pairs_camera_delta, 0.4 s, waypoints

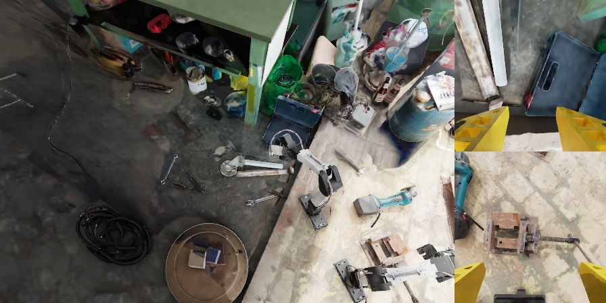R 921 496 1317, 41 25 88, 40 82 -41, 94. L 329 2 1767, -13 1 99, 10 -99 2, 46. Camera 1775, 0 -44 -90

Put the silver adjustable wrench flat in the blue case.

R: position x=+0 y=+0 z=+0 rotation rx=+0.0 ry=+0.0 rz=+0.0 | L: position x=-75 y=+179 z=-19 rotation rx=-20.7 ry=-11.4 rz=-13.2 grip=-1
